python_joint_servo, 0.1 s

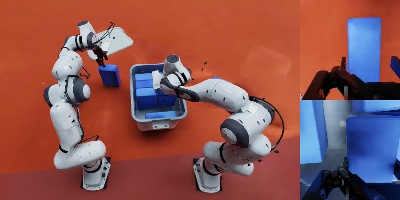R joints -25 0 58 -121 -5 123 117, 473 -95 264, 8 -3 -100, 99 11 7, 71. L joints 18 35 -20 -71 0 104 -86, 719 387 272, -2 -21 -98, -100 9 0, 77. Camera -179 42 1210, 52 -1 -86, 2 -100 3
right.servo_j([-0.436, -0.002, 1.015, -2.110, -0.079, 2.148, 2.043])
right.gripper.move(0.071)
left.servo_j([0.311, 0.614, -0.352, -1.238, -0.005, 1.811, -1.501])
left.gripper.move(0.077)

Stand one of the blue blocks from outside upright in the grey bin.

right.servo_j([-0.422, 0.067, 1.014, -2.134, -0.163, 2.207, 2.107])
right.gripper.move(0.032)
